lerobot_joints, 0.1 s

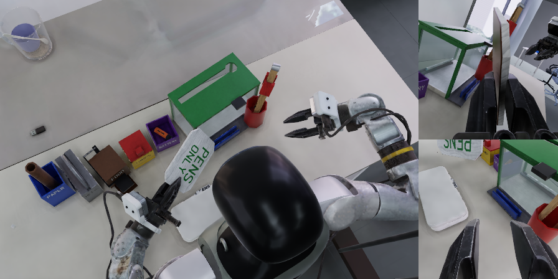R joints 33 -60 -37 -18 46 7 74, 182 -211 150, 39 79 -47, 89 -45 0, 27. L joints 8 63 -33 -23 -67 -22 -37, 199 64 145, 45 -88 14, -84 -37 41, 6. Camera -51 124 968, 34 -19 -92, -49 -87 0
{"right_j1.pos": 32.7, "right_j2.pos": -60.5, "right_j3.pos": -36.6, "right_j4.pos": -17.7, "right_j5.pos": 45.7, "right_j6.pos": 7.1, "right_j7.pos": 73.8, "right_grip.pos": 33, "left_j1.pos": 7.6, "left_j2.pos": 63.3, "left_j3.pos": -33.4, "left_j4.pos": -22.7, "left_j5.pos": -67.2, "left_j6.pos": -22.2, "left_j7.pos": -37.0, "left_grip.pos": 7}

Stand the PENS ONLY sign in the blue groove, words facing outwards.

{"right_j1.pos": 30.4, "right_j2.pos": -61.0, "right_j3.pos": -33.3, "right_j4.pos": -22.7, "right_j5.pos": 51.8, "right_j6.pos": 14.1, "right_j7.pos": 67.6, "right_grip.pos": 32, "left_j1.pos": 7.7, "left_j2.pos": 57.2, "left_j3.pos": -35.3, "left_j4.pos": -20.7, "left_j5.pos": -71.9, "left_j6.pos": -23.0, "left_j7.pos": -40.1, "left_grip.pos": 0}
